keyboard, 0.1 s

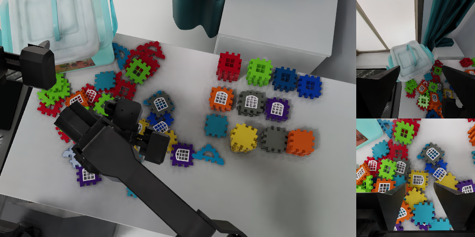R -107 736 164, 10 90 42, 96 3 -29, 57. L -267 503 268, 18 62 76, 97 1 -23, 86. Camera 785, 0 97 25, 100 0 0

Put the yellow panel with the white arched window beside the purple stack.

R> d1 f4 w4 x1
